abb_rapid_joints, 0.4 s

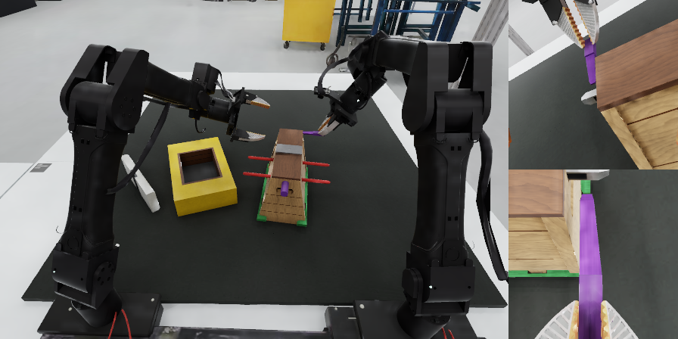R joints 5 126 114 -71 -30 -77, 445 -171 154, 7 51 -86, 99 -13 1, 11. L joints -16 124 90 -8 68 70, 443 -3 181, 1 -97 -26, -87 12 -48, 90. Camera -208 -4 563, 76 3 -65, 4 -100 0
T_ROB_R: MoveAbsJ [4.9,125.5,114.1,-71.5,-30.2,-77.4], vmax, fine, tool0;
T_ROB_R: g_MoveTo 10.9;
T_ROB_L: MoveAbsJ [-16.1,124.2,89.9,-7.5,68.2,70.2], vmax, fine, tool0;
T_ROB_L: g_MoveTo 89.6;

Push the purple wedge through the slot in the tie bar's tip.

T_ROB_R: MoveAbsJ [5.0,126.0,114.0,-71.7,-30.0,-77.4], vmax, fine, tool0;
T_ROB_R: g_MoveTo 0.0;
T_ROB_L: g_MoveTo 90.4;
